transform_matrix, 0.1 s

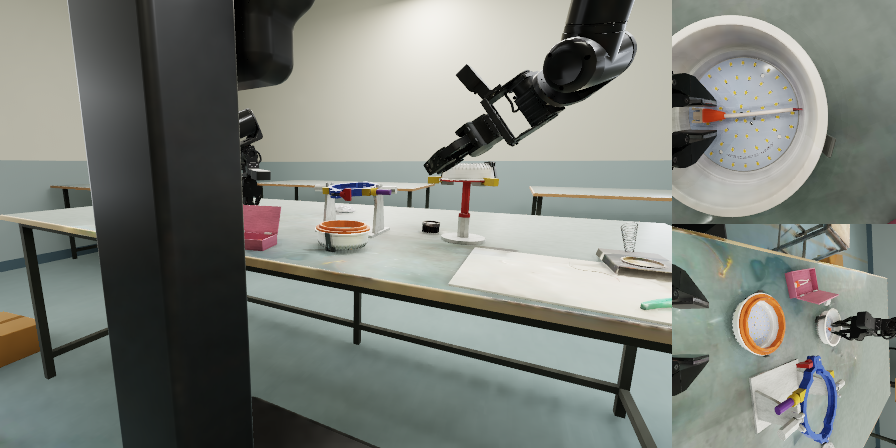R 270 -293 205, 14 81 -57, 99 -17 0, 39. L 361 337 31, 0 1 -100, -93 38 1, 20. Camera -479 -451 212, 87 47 -18, 47 -88 0
right matrix: 0.101 0.985 0.138 0.270 0.566 -0.171 0.807 -0.293 0.818 -0.003 -0.575 0.205; gripper: 0.039
left matrix: -0.375 -0.927 -0.004 0.361 -0.927 0.375 0.008 0.337 -0.006 0.007 -1.000 0.031; gripper: 0.020

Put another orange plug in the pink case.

right matrix: 0.102 0.985 0.138 0.270 0.565 -0.171 0.807 -0.293 0.819 -0.005 -0.574 0.205; gripper: 0.040
left matrix: -0.372 -0.928 -0.004 0.361 -0.928 0.371 0.005 0.336 -0.003 0.005 -1.000 0.026
